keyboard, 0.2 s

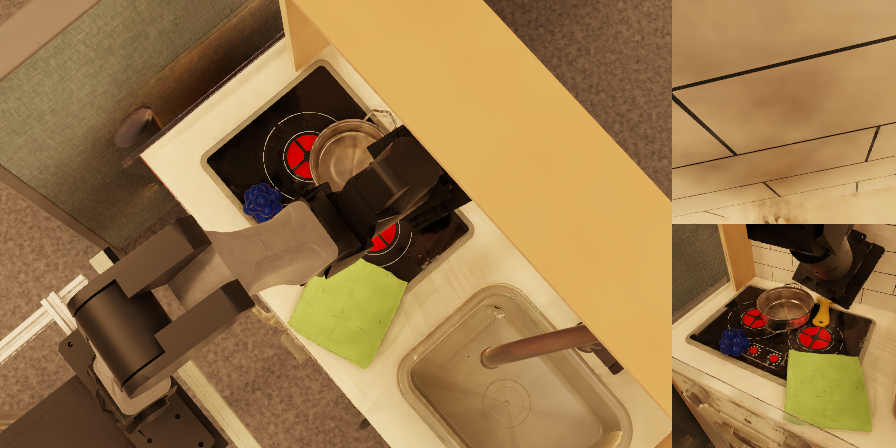R 96 1257 281, 59 62 52, 53 18 -83, 57. Camera 1344, -1 99 17, 100 1 0

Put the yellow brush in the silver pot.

> x6
